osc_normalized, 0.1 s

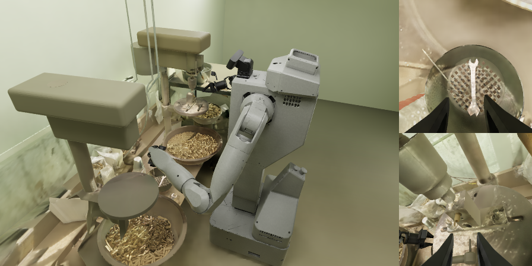R 413 -264 523, 89 31 -33, 12 -87 -48, 26. L 550 163 157, 18 -43 -89, -98 -15 -13, 38. Camera -145 1185 1240, 31 -76 -56, -93 -38 0

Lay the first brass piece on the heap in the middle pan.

[0.023, 0.029, -0.030, -0.034, -0.031, -0.026, 0.42, 0.000, 0.000, 0.000, 0.000, 0.000, 0.000, 0.16]
